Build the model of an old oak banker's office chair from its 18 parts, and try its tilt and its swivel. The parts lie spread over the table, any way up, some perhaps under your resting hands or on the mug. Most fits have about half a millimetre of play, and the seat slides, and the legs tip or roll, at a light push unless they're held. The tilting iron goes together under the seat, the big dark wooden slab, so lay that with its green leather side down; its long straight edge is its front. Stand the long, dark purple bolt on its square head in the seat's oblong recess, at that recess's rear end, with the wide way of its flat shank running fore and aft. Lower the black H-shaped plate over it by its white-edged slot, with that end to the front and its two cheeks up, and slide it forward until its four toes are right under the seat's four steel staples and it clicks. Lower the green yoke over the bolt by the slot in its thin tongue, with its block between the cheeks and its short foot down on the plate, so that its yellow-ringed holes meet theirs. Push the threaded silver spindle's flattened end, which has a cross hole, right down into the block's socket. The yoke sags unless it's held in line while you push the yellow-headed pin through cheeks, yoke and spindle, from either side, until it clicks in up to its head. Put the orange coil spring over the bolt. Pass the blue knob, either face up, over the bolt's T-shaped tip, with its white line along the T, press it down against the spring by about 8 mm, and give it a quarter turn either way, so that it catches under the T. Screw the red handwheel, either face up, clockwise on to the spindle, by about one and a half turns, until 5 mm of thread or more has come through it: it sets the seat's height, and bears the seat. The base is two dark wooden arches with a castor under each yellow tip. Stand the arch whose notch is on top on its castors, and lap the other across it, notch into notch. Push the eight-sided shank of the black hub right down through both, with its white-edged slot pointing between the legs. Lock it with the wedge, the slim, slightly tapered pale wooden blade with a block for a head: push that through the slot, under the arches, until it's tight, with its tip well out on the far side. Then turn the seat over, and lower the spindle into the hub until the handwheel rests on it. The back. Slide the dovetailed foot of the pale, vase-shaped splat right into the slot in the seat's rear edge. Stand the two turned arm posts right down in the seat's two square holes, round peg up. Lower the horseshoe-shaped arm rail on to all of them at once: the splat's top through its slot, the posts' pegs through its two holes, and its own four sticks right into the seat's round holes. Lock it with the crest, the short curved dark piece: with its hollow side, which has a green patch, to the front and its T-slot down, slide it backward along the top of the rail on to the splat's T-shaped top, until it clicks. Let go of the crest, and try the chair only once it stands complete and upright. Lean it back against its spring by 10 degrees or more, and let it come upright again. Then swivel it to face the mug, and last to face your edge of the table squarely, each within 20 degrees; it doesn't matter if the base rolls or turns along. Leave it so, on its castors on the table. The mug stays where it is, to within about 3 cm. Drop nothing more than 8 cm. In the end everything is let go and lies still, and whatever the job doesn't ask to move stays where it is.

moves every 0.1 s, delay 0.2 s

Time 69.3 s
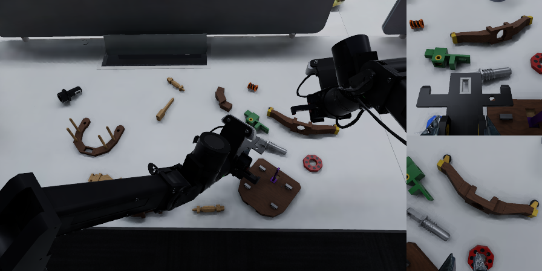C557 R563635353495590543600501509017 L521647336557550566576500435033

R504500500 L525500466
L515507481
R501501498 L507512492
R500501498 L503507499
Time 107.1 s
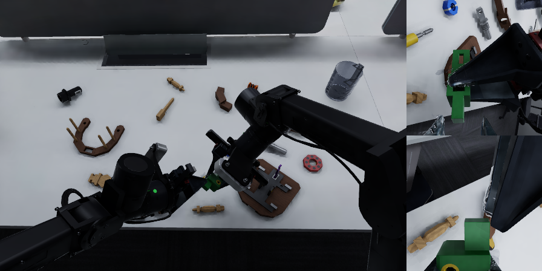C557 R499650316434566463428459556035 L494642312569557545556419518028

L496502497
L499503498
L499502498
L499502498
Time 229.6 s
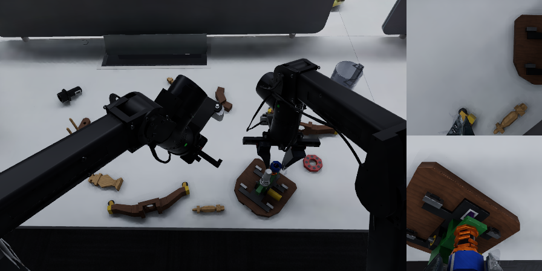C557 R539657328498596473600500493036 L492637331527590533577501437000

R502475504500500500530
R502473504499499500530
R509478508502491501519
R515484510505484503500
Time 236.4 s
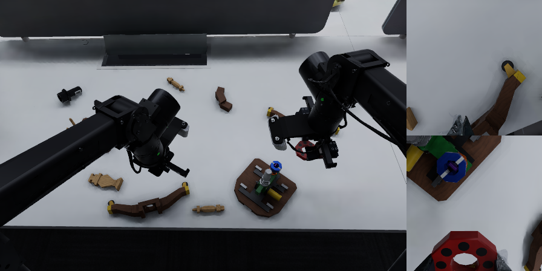C557 R554642332499600501489499599048 L469651327503599517585506448000

R471482483500443499490 L498501498
R471486483500443499490 L498501498
R474493485501446499490 L498501499
R477499487501449499490 L498500499
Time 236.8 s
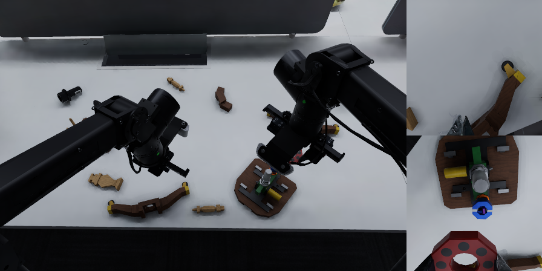C557 R542635326499600500426499567048 L469651327503598517585506448000

R482508491501457499490 L498500499
R486514494501464499490 L498500499
R493515497501476500490 L498500499
R496513499502484500490 L498500499
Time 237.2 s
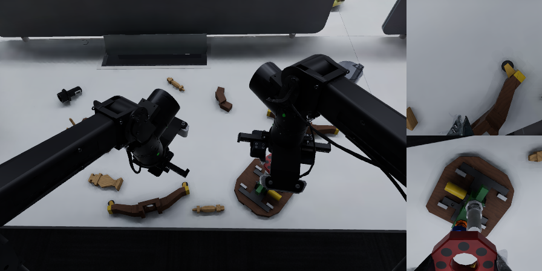C557 R533637320499600498401499515048 L469651327503598517585506448000

R499505501502492500490 L498500499
R499499502502496500490 L499501499
R500496501 L499501499
R501496501
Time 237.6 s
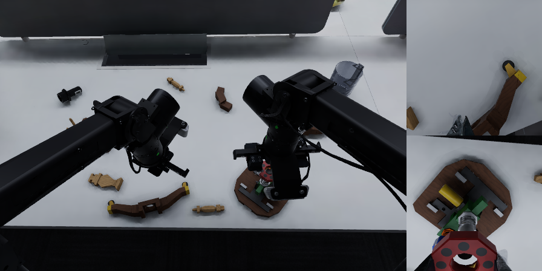C557 R531642320499600498400499496048 L468651327503598517585507448000

R501496500
R501496500
R501496500
R501497500
R501497500
R501497500
R500498500
R500498500
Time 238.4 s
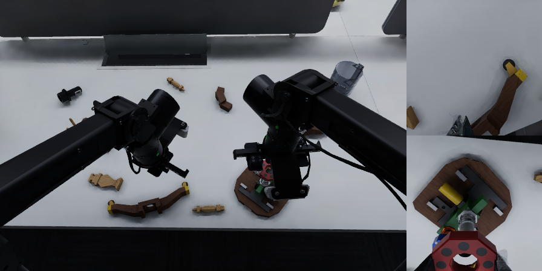C557 R532642320499600499400499495048 L468651326503598517585507448000

R501498500
R501498500
R501498500
R501498500
R501498500
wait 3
R500501502499499500490
R500503503
R500504502
R500504501
R499503501
R499503501
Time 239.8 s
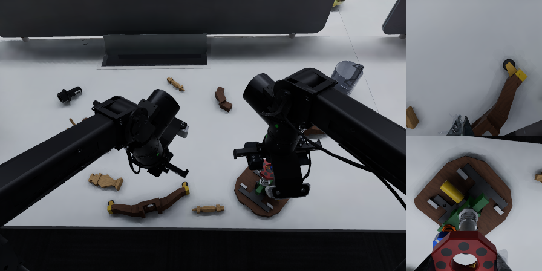C557 R532642320499600499400499494048 L468651326503598517585507448000

R500503501
R499503501
R499503500
R499502500
R500502500
R500503500
R500502500
R499502500
R499502500
R499508501
R500514501
R499518501499499500490
R499517501
R499512501
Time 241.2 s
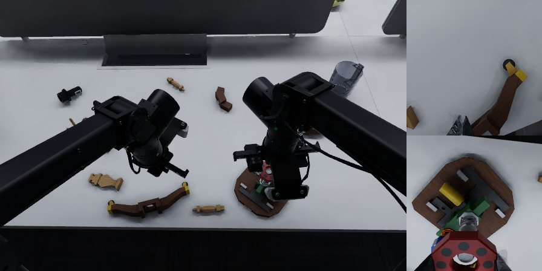C557 R532644320500600499400499494048 L468651326503598517585507448000

R499511501
R499510501
R499511501
R499509501
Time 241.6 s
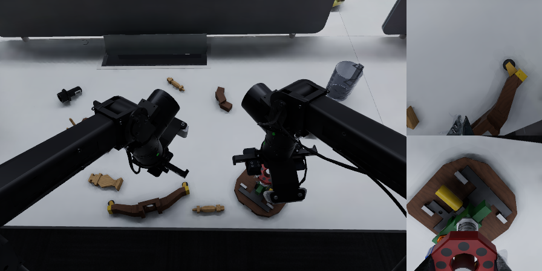C557 R532648320500600499400500493048 L468651326503598517585507448000

R500508501
R500508500
R500509500
R499508500
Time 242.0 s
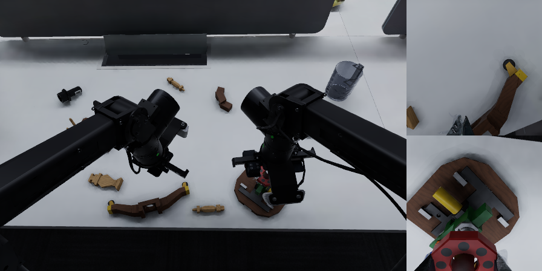C557 R531651320500600499400500493048 L468651326503598517585507448000

R499506501
R499504501
R500503500
R500503500
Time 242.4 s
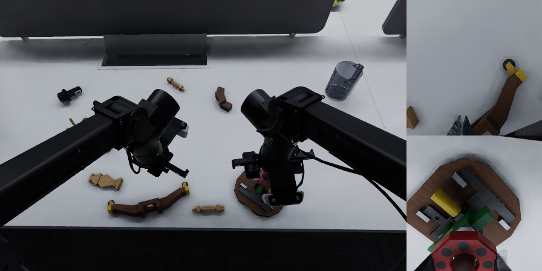C557 R531652320500600499400499493048 L468651326503598517585507448000

R500503500
R499503500
R500503500
R500503500
R499503500
R499503500
R500503500
R500503500
R500503500
R499503500499509501490
R500503500499517501490
R500503500499533501490
R499503500499545500490
R499503500499555500490
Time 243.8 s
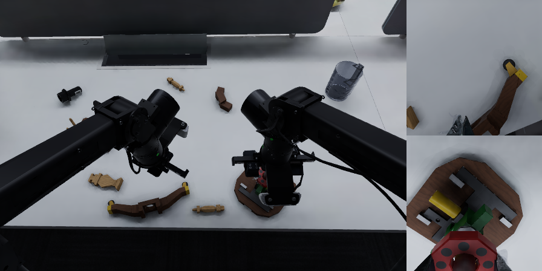C557 R532653321499600499400499506048 L468651326503598517585507448000

R499503500499560500490
R500503500499562501490
R499503501499562501490
R499503500498562501490
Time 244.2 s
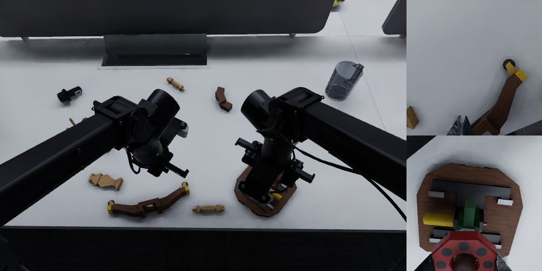C557 R532653321499600499424500565048 L468651326503598517585507448000

R499503500498562501490
R498503500498562501490
R498503500498563501490
R498503501499563501490
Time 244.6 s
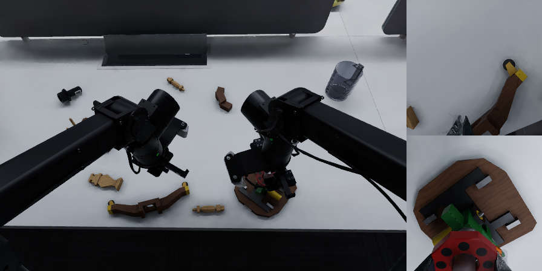C557 R532653320500600499488501599048 L468651326503598517585507448000

R499503501499562501490
R499503501499562501490
R499502501499562501490
R499502501499563501490
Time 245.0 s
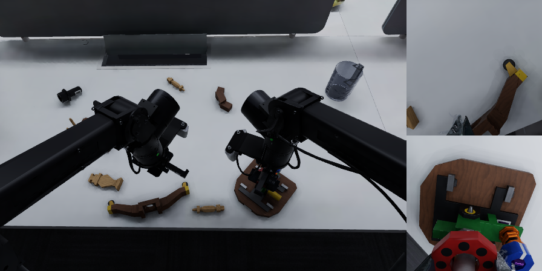C557 R532654320500600499559501581048 L468651326503598517585507448000

R499502501499563501490
R499502501499563501490
R499502501499562501490
R498502501499562501490
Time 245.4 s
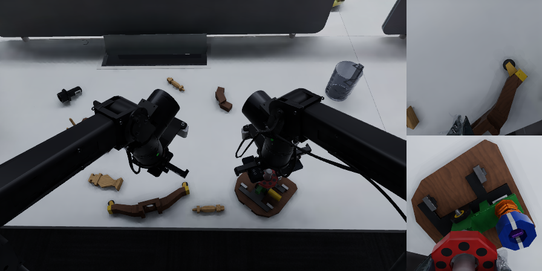C557 R532654320500600499598501518048 L468651326503598517585507448000

R498502501499562501490
R499502501499563501490
R499502501500563500490
R499501501500562500490
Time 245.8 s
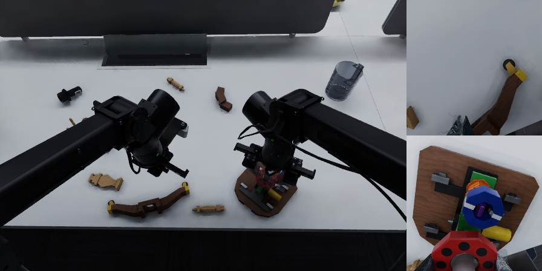C557 R532654320499600498584500446048 L468651326503598517585507448000

R500502501499562500490
R500502501499562500490
R500502501500562500490
R500502501500560500490
